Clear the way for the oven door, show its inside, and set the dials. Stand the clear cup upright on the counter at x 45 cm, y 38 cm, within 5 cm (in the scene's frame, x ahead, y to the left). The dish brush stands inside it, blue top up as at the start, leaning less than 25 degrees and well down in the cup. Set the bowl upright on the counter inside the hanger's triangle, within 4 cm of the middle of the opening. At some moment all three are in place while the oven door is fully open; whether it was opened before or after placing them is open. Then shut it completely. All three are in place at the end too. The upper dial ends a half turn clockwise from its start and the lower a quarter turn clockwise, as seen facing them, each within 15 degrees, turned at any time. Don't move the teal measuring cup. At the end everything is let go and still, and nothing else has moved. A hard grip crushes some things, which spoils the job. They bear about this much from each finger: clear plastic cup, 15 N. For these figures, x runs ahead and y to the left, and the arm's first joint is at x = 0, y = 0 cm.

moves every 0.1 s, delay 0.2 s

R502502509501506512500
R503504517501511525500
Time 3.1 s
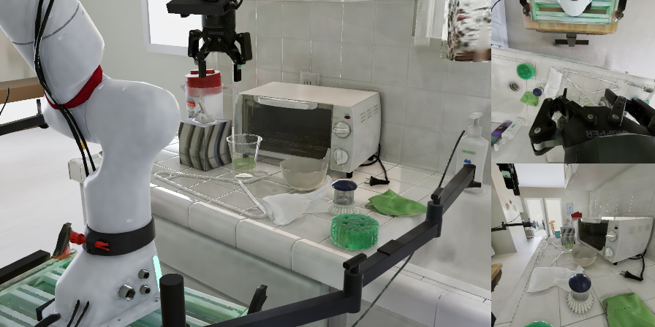C518 R486554554500600499414500551090e430473449

R506506524502517535500
R511506529501519540500
R513508532501520541500
R513510533501521541500
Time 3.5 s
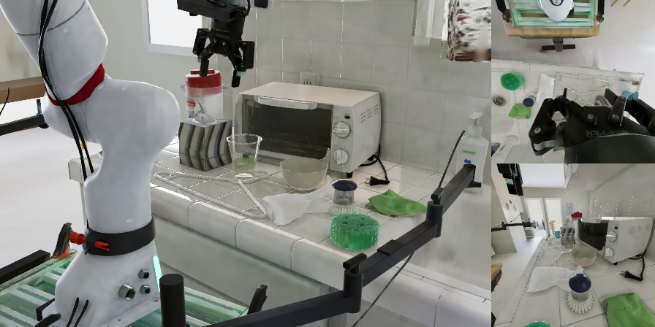C518 R484556557478598504423481561090e435471455

R513512532501523540500
R513514531501524539500
R513516529501525537500
R513518528501527536500
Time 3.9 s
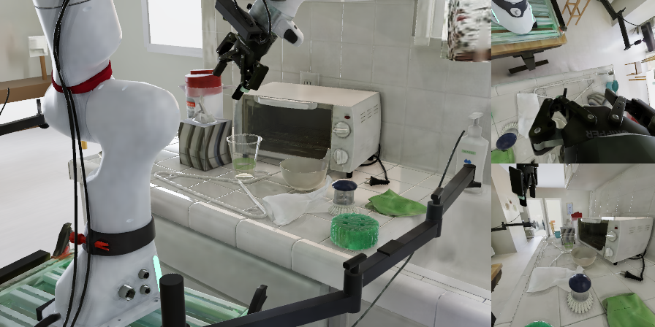C518 R486560565443581515454453576090e448468470

R513521527501529534500
R513522525500530534500
R511526523499532533500
R509528521498534532500
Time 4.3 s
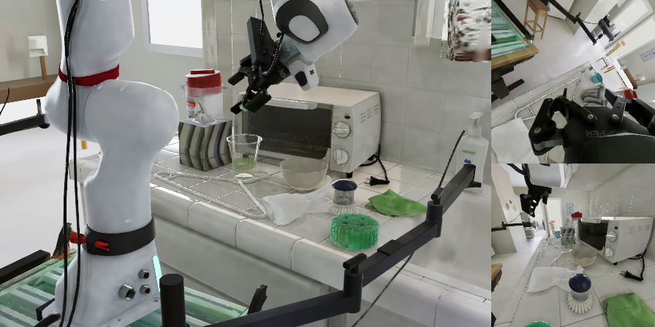C518 R489567573426556536497443582090e458470483

R508532520497535531500
R508534519496536530500
R509538519495538528500
R510541519494539527500
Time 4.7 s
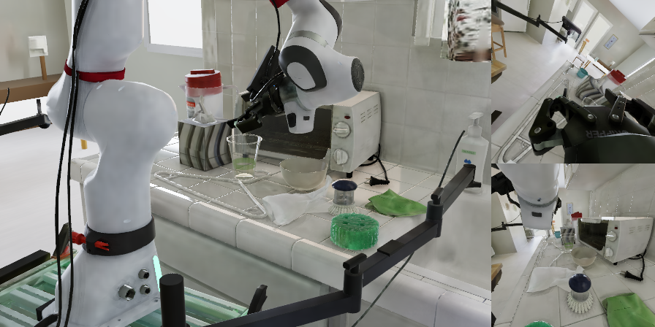C518 R491577581428533561541449576090e466473492

R509545518493540525500
R507548518493540524500
R505552518492540523500
R503555518491540522500
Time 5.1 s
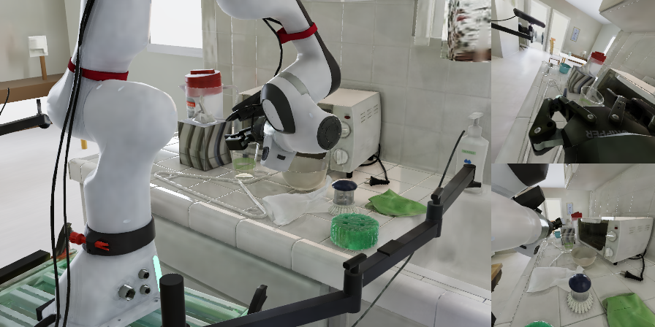C518 R495589587451519585579468552090e470476498

R503559518490540521500
R502561517489540520500
R501544511492527514500
R500526505495515509500
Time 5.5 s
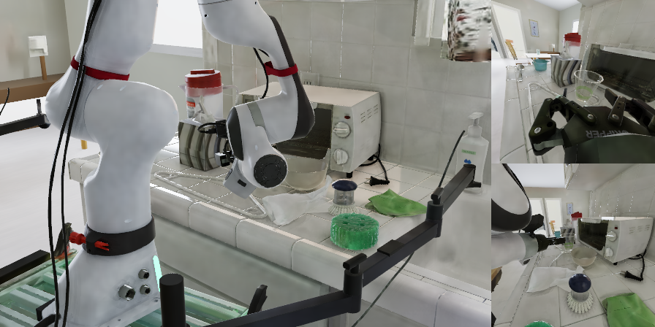C518 R497606593487519597598490515090e471480506

R504509501497506504500
R508501499499504503500
R507498500499503502500
R507497501499503502500
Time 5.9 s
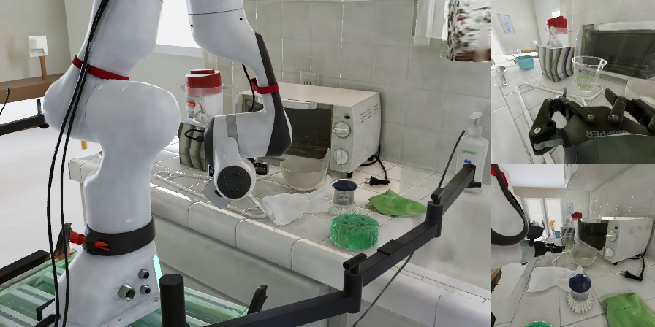C518 R495615595501523597600498499090e470483513

R506497501
R503496501
R501496501
R500497500
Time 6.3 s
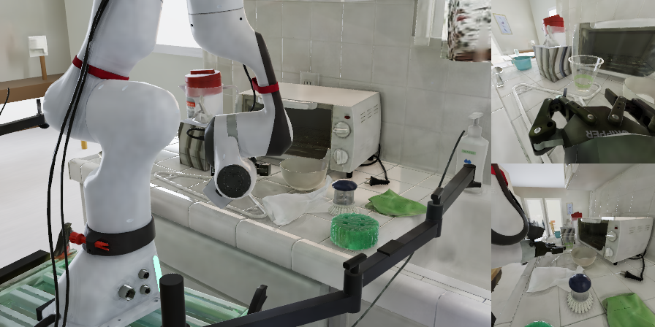C518 R497615595503525597600500497090e470483513

R499498500
hold
R498500499
R498501499
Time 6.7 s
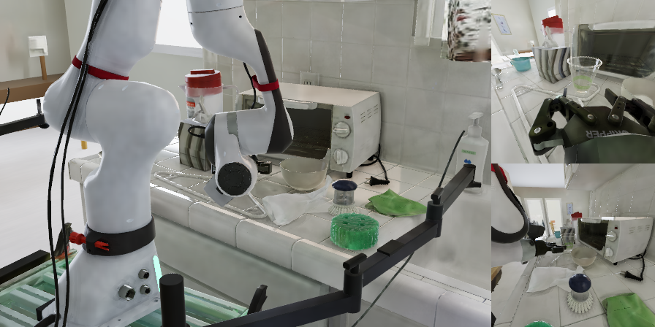C518 R497614595503525597600500497090e470482512

R498501499
R499501499
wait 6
R501502510
R503504520
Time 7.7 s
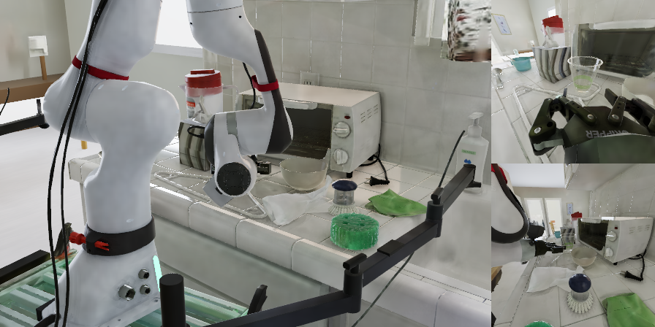C518 R497614595503525597600501497090e470482512

R504506529
R504508536
R504511539
R503513540
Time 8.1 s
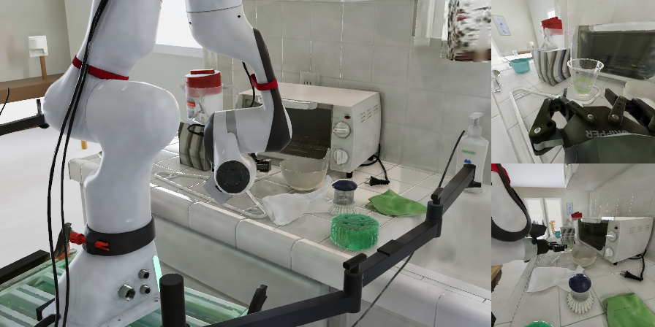C518 R497613599504524597600500496090e469483513

R502513538
R501513535
R501512525499499501490
R501512517499499501490
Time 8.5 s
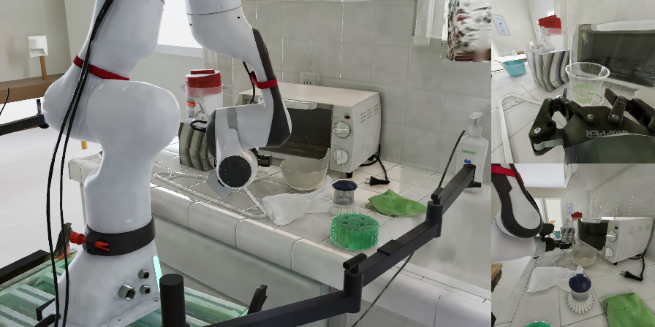C518 R498613609504523597600499496090e470485516

R501511510499499501493
R501510507
R500509506
R500508506
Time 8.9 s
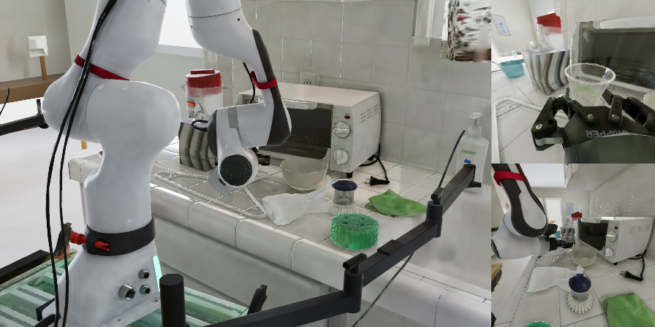C518 R498614612504523597600500496080e470486518

R500508506
R500506504
R501504502
R502502500
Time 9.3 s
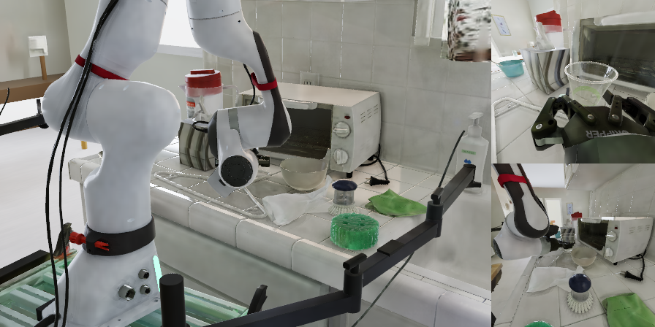C518 R498616613503524597600500497080e470487519

R502500499
R501498499
R500498499
R499498499
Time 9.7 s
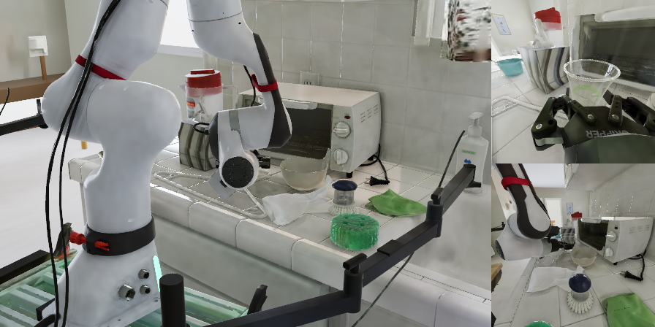C518 R498617614503524597600500497080e470488520

R499498499
R499498499
R499498499
R499498499
R499498499
R499491499
R499485499
R499479499
R499475498
R497468496
R495463495
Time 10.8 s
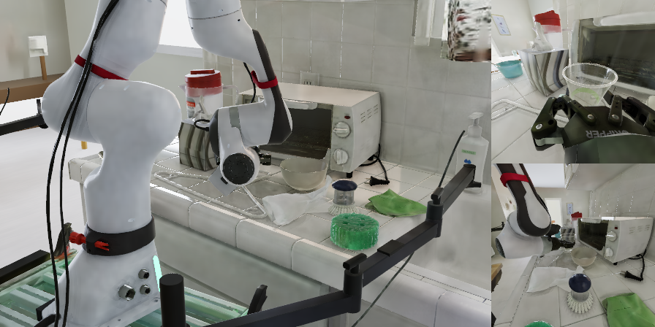C518 R499614615503524597600500497080e469487519

R479463491499494500500
R462465488499490500500
R441475483500484500500
R426484480500480500500
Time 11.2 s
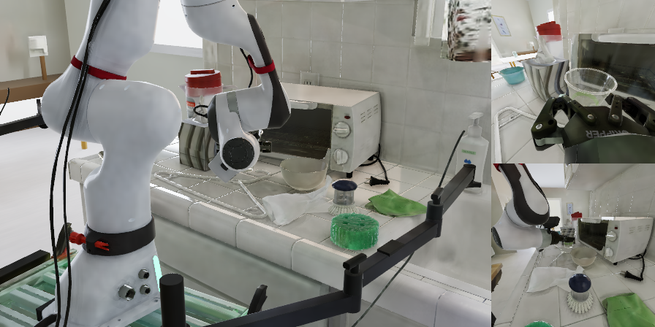C518 R498605615502524597600500498080e465482513

R416491481500477500500
R412494483501475500500
R412493494501474500500
R414493504502474501500
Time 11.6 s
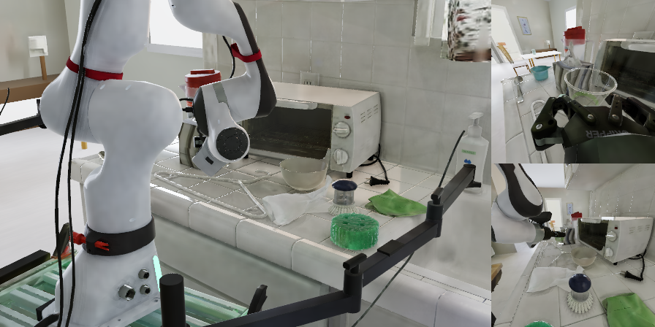C518 R481602612487526596599500514080e461477507

R419493517502475501500
R423494527502475501500
R428496536502476501500
R432501542501476501500
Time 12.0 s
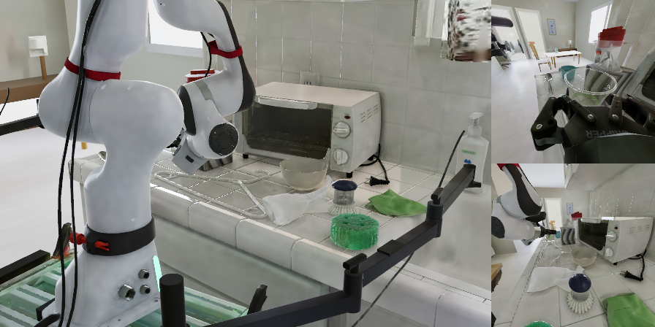C518 R453601612461525588591500541080e457477508

R441512541499479500500
R449521538499483500500
R465530529499489500500
R478535519499493500500
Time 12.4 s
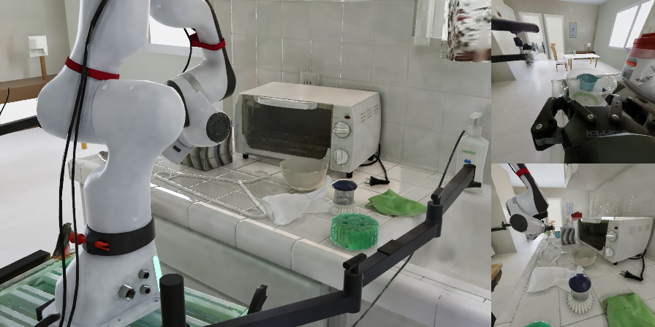C518 R433598622442524578580500560080e455479513

R490535511499496500500
R496532507
R498527505501497499500
R498524504502497499500
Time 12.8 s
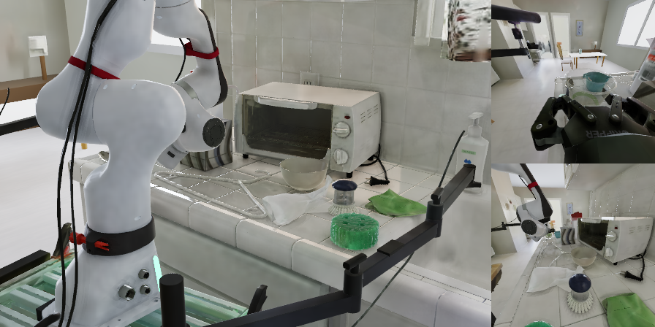C518 R426606627438525574577502564080e455485522

R498522504503498499500
R498522503503498500500
R498516503504498500500
R498510503504498500500
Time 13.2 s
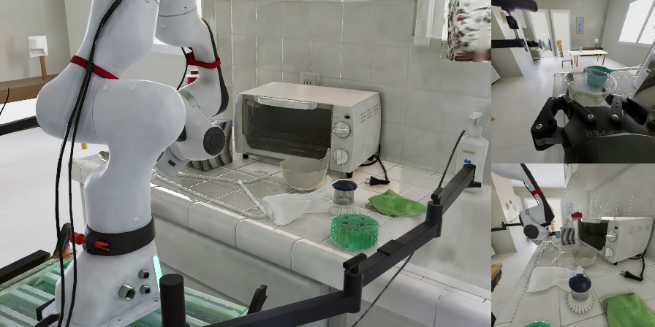C518 R426613627437527573576502565080e456489526

R499505504504498500500
R499501504504499500500
R499500503504499500500
R499501502504499501500
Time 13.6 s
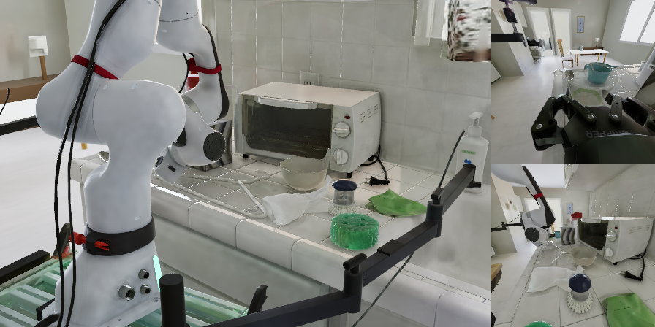C518 R425616627437527573576502565080e457491528

R499501502503499501500
R500502501
hold
hold
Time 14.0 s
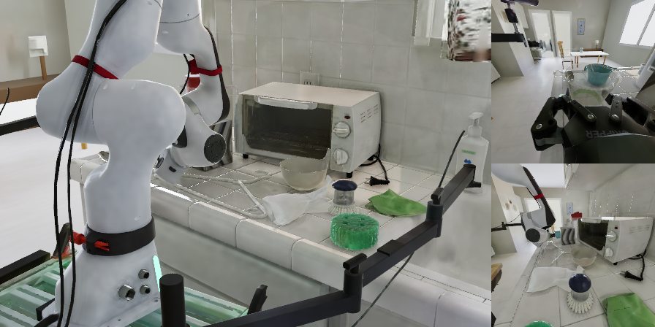C518 R425616628437525573576500565080e457492529

hold
R499499499
hold
hold
